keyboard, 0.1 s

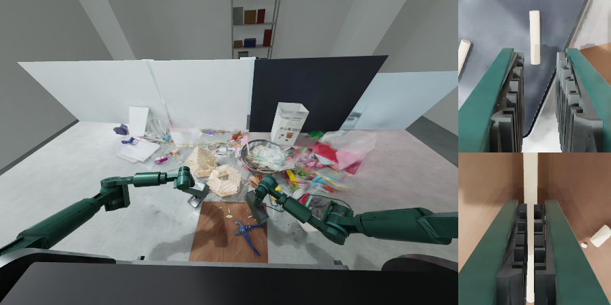R 112 827 243, 0 100 -1, 39 0 -92, 4. L -230 787 341, 0 100 0, 96 0 -28, 13. Base. Camera 844, -3 74 67, 100 4 0

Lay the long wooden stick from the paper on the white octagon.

R> r4 w1 x4 L> d1 r2 s1 q1 x1
